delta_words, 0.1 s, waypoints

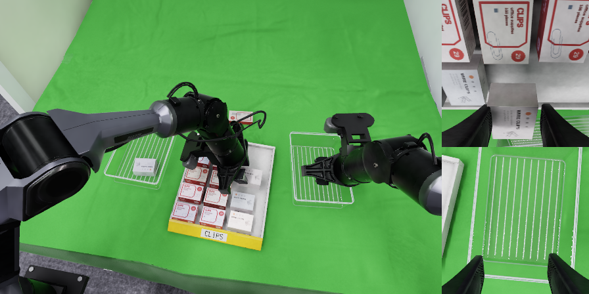R 231 561 281, -4 93 37, 100 2 5, 50. L 47 613 304, 35 93 -7, 21 0 98, 37. Camera 689, 0 85 52, 100 0 0

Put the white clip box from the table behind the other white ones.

R down 2 near 2 tipnear 1 close 1 L up 1 tipaway 0 close 10
